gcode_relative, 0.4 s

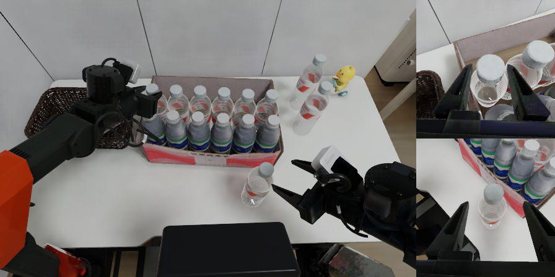R 154 -171 252, 62 61 -49, 70 -72 0, 65. L 410 125 215, 78 -39 -48, -45 -89 0, 42. Camera -16 -10 708, 49 -1 -87, -3 -100 0

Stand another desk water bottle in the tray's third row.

T1 G91 G1 X15.5 Y16.6 Z-21.1 A0.1 B-0.1 C0.1 S65.9
T2 G91 G1 X-40.0 Y30.2 Z38.2 A-1.0 B-0.3 C3.7 S44.3
